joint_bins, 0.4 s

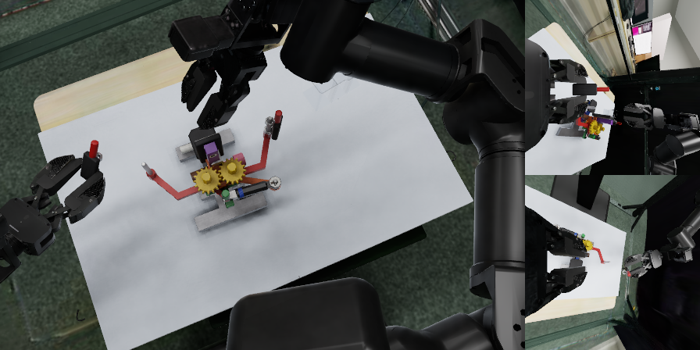R joints -88 -33 66 -97 -28 53 76, 478 2 263, -10 57 -82, 98 17 0, 22. L joints -49 87 -66 -112 69 -4 -29, 477 212 199, 51 -80 -31, -85 -53 -3, 29. Camera 131 40 1046, 25 -12 -96, -39 -92 1

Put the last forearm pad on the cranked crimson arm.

128 128 128 128 128 128 128 68 156 124 105 121 123 39 152 0
